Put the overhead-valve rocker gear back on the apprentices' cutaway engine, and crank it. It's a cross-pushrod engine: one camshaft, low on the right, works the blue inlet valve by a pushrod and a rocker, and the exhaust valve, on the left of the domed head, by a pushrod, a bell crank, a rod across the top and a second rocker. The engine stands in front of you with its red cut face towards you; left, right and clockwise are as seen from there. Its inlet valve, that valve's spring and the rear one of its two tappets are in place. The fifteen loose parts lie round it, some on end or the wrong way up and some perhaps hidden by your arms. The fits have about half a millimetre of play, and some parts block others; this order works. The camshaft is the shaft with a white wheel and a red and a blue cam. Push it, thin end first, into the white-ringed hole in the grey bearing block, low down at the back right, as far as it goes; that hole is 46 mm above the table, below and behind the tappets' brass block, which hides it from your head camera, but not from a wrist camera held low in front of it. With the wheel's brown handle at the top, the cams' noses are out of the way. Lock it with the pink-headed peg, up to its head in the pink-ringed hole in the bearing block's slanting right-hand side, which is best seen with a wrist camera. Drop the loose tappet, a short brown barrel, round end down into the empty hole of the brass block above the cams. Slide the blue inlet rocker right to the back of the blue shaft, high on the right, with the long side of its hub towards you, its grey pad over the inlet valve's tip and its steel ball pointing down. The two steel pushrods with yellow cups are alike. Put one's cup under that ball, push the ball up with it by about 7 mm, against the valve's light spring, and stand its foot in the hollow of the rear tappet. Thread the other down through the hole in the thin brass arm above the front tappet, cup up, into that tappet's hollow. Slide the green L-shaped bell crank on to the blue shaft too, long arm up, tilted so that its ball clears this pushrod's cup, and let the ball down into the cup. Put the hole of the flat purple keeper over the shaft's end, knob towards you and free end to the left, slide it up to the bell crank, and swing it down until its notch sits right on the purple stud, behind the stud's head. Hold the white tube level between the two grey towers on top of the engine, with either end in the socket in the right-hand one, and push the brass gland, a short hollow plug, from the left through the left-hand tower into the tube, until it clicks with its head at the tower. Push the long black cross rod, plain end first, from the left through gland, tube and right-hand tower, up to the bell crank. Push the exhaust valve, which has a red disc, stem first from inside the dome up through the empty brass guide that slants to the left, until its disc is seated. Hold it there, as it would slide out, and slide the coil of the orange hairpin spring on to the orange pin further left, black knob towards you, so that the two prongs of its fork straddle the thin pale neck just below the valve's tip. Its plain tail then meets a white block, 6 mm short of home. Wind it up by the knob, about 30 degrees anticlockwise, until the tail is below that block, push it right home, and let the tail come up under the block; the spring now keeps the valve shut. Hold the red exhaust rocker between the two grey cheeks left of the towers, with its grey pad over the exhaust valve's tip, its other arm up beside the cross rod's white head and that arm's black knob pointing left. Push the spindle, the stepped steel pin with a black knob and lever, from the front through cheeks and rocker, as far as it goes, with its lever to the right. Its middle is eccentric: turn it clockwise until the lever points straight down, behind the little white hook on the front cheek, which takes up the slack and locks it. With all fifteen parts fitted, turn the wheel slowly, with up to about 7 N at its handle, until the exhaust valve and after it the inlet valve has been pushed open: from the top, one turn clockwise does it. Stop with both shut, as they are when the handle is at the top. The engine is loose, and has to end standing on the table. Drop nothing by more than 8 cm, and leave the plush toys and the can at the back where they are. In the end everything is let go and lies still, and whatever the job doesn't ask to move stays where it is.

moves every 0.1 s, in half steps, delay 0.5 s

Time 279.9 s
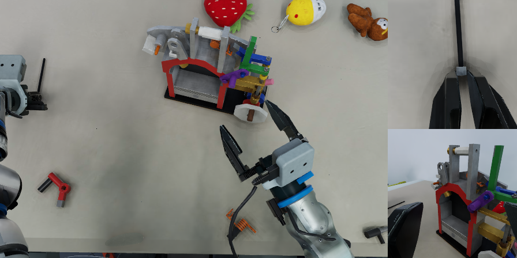C568 R519618306452488587587497548080e562633225 L412667337501587549600499498014e430612278

L500506504
L496506500
L496506498
L498506496498500502483
L498506496496500502483
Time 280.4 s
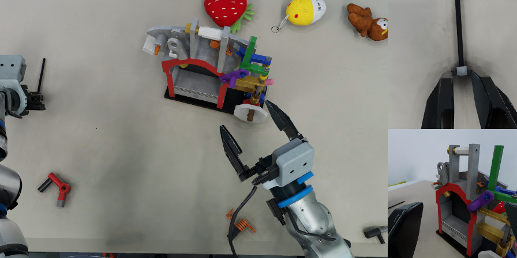C568 R519618306452488587587497548080e562633225 L412667338502587549600499498018e430612278

L504506496496500500493
L502506496496500500493
L502506496496500500493
L502504496
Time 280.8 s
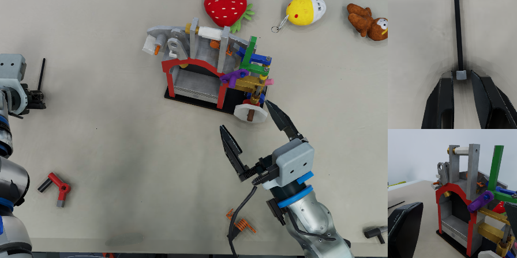C568 R519618306452488587587497548080e562633225 L412667339502587550600499498013e432612279

L502504496
L502504498
hold
hold
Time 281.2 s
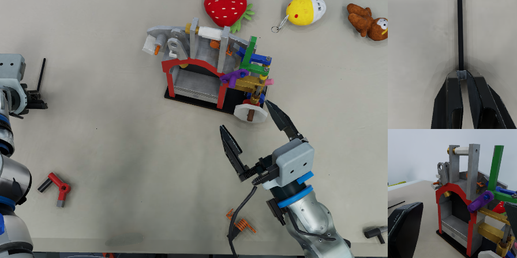C568 R519618306452488587587497548080e562633225 L412667339501587550600500499008e433612280

L504476496500502500493
L504448494502502502493
L520436499510514505493
L541428514518524505493
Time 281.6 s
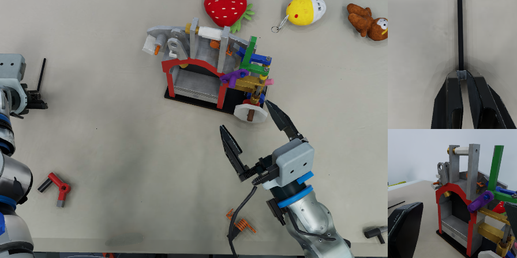C568 R519618306452488587587497548080e562633225 L412667338501587550600500498008e432612279

L555432523524534507493
L549434524527536511493
L547434522529538513493
L549430526531540510493
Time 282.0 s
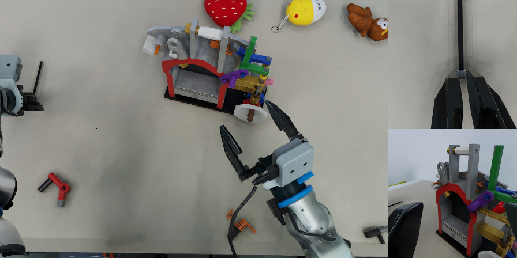C568 R519618306452488587587497548080e562633225 L410664335498588547600503497008e426611276

L545432524533540510493
L543432522533540512493
L543432520531540514493
L543430520531540514493
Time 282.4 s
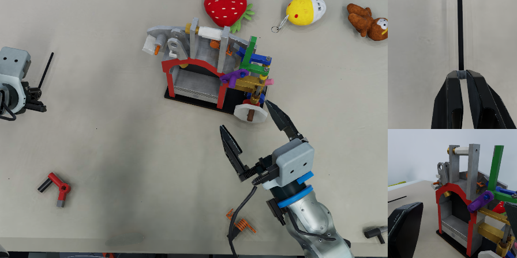C568 R519618306452488587587497548080e562633225 L419656336505584554597510476008e419609270

L541430520531538514493
L541428522533538514493
L543426520533540514493
L541426520533540514493
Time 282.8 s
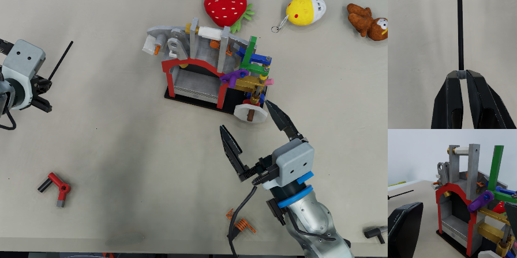C568 R519618306452488587587497548080e562633225 L427649338513578562588519457008e416607267

L541426518533540512493
L541426518533540512493
L541424516531540512493
L541424516533538514493
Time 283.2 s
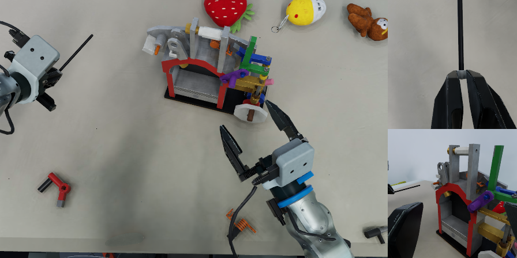C568 R519618306452488587587497548080e562633225 L435641340524570567572534439008e415605266

L543428516531538514493
L545430514531540512493
L543428514531540512493
L541428512531540512493
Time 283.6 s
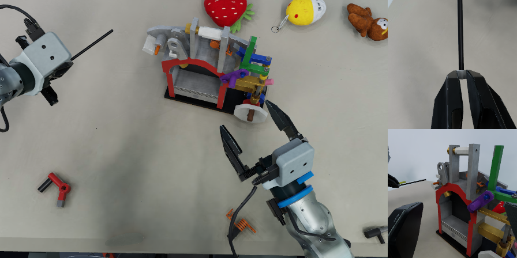C568 R519618306452488587587497548080e562633225 L442634341534564568555546430008e415604266

L541428512531540512493
L541430512531540512493
L539432510531540510493
L538432508531540510493
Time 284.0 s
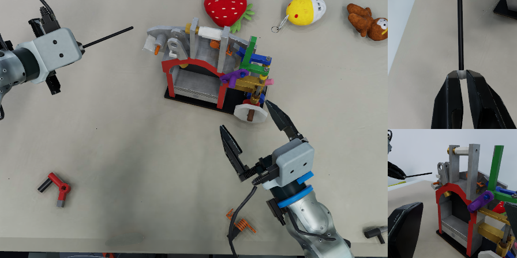C568 R519618306452488587587497548080e562633225 L451625343547559566529560426008e418602269

L536434506529536511493
L532436506526532509493
L524450503518520503493
L516464499514512499493
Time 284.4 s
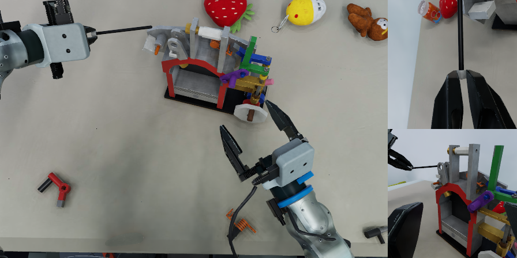C568 R519618306452488587587497548080e562633225 L459618344556555562508570429008e421602273

L516468497512506497493
L520466497512508497493
L522464497512506495493
L520466497510506496493
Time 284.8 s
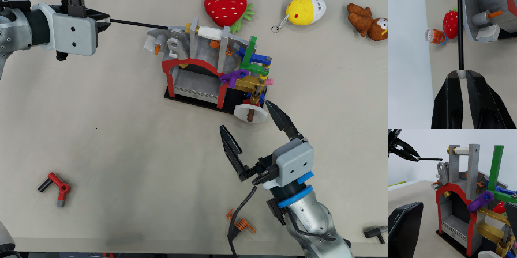C568 R519618306452488587587497548080e562633225 L466612346565553555488578438008e427600278

L516468497510504496493
L508468500510502494493
L506470500510504494493
L504470500508502494493
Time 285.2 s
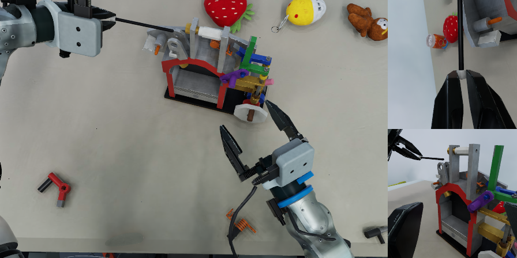C568 R519618306452488587587497548080e562633225 L469611345566554553484579441008e429599279

L502470500508502494493
L504470500508502494493
L502474500508502494493
L500482500506500496493
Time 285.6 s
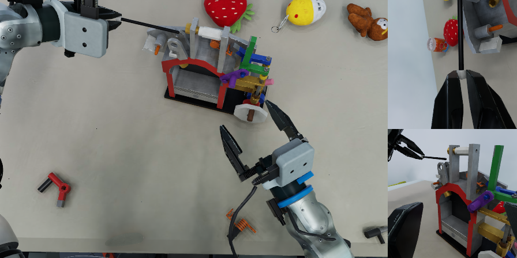C568 R519618306452488587587497548080e562633225 L470610345566554553483579441008e430599279

L500490500
L500494500
hold
hold
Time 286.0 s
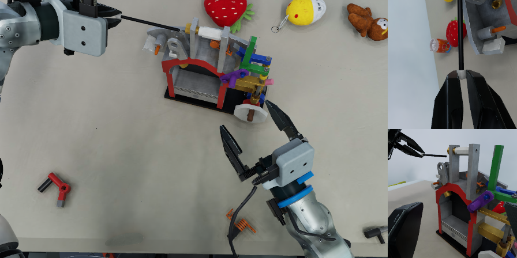C568 R519618306452488587587497548080e562633225 L470609345567552553483580443008e430599279

hold
hold
L506498496
L512498493
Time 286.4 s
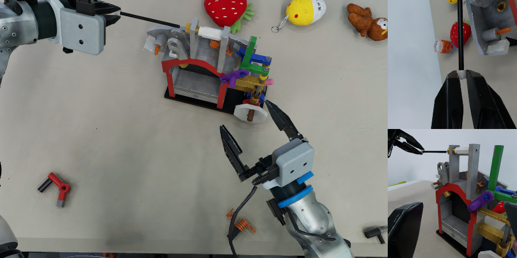C568 R519618306452488587587497548080e562633225 L471607345568550554484582445008e429598279

L510500494
L506504498
L500506500
L502508500
L506508498
L510508498
L510508498
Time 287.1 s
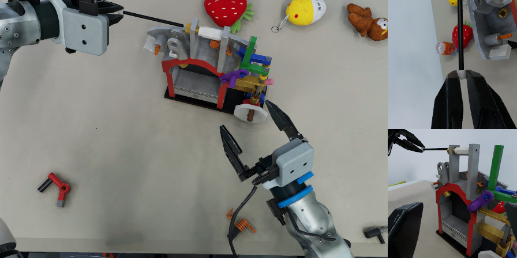C568 R519618306452488587587497548080e562633225 L472605344568549555484582445008e429598278

L512508495
L518508495
L518508495
L518508495
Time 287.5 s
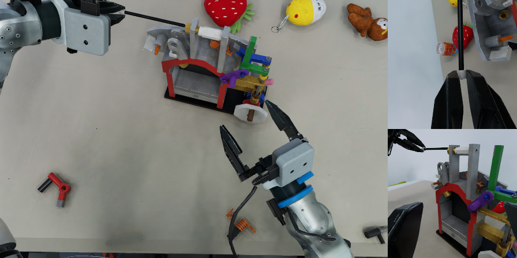C568 R519618306452488587587497548080e562633225 L473605344568549555485582445008e428598278

L518508493
L518506493500506500493
L518506493500506500493
L518508493500506500493
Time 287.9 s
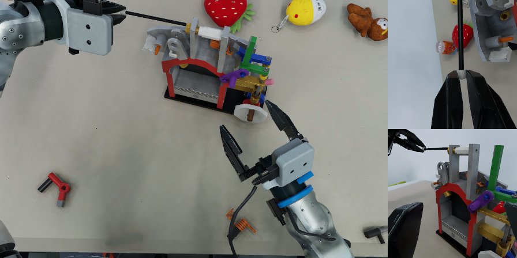C568 R519618306452488587587497548080e562633225 L473605344566549556486582444008e428598278

L512506495
L510504496
L510504496
L508504496
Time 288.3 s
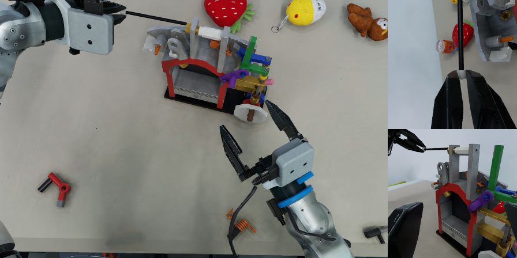C568 R519618306452488587587497548080e562633225 L473605344566549557487582444008e428598278

L508504496
L508502496
L508502496
L508504496
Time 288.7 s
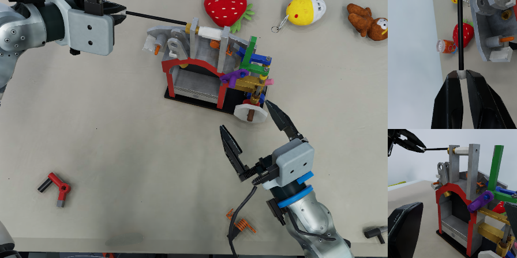C568 R519618306452488587587497548080e562633225 L473606344566549557487582444008e428598278

L508504496
L508502496
L508502496
L502504498
L496504498
L492502500
L486502501
L478500507
L464498510
L468498510498494500493
L474498507498494500493
L480498507498494500493
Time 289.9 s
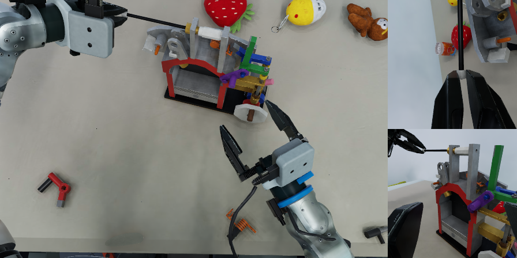C568 R519618306452488587587497548080e562633225 L474606343568549554484582445008e428599278

L482498507498492500493
L482498507498492500493
L482498505498492500493
L484498507500494500493
